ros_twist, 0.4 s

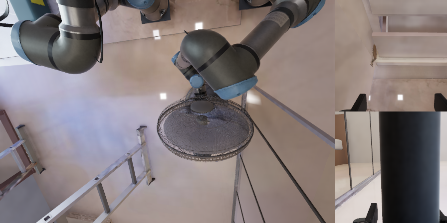R -664 -3 139, -99 -13 3, -13 99 -1, 66. L 373 310 604, 47 0 -89, 2 -100 1, 87. Camera -239 6 1111, -36 22 -91, -9 -98 -20

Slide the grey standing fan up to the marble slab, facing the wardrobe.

right_twist: {linear: {x: 0.001, y: 0.017, z: -0.016}, angular: {x: 0.00, y: 0.00, z: -0.38}}
right_gripper: {position: 0.076}
left_twist: {linear: {x: 0.000, y: 0.000, z: 0.000}, angular: {x: 0.00, y: 0.00, z: 0.00}}
left_gripper: {position: 0.087}
